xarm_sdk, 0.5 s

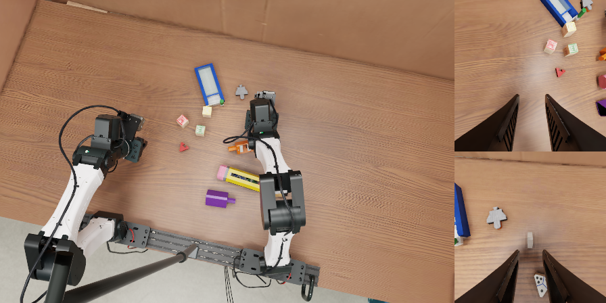R 481 -122 49, 65 5 -76, 9 -100 0, 36. L 276 234 132, 45 -15 -88, -16 -98 8, 37. Camera 55 -100 1172, 23 5 -97, 21 -98 0
right.set_servo_cartesian([480.7, -121.9, 48.6, 179.9, -40.4, 4.9])
right.set_gripper_position(309)
left.set_servo_cartesian([275.8, 234.3, 131.6, 174.6, -27.8, -6.6])
left.set_gripper_position(322)

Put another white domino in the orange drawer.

right.set_servo_cartesian([499.7, -120.7, 18.2, 179.7, -39.6, 5.3])
right.set_gripper_position(312)
left.set_servo_cartesian([275.7, 234.2, 131.5, 174.6, -27.9, -6.7])
left.set_gripper_position(328)
